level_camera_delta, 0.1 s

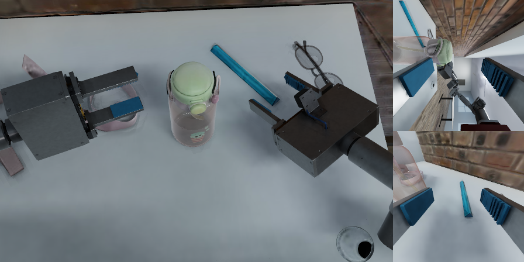R 135 787 457, -59 35 73, 77 -2 63, 74. L -97 665 389, 93 0 36, 0 -100 1, 74. Camera 870, 0 90 44, 100 0 0

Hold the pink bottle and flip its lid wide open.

R476479460509494511500
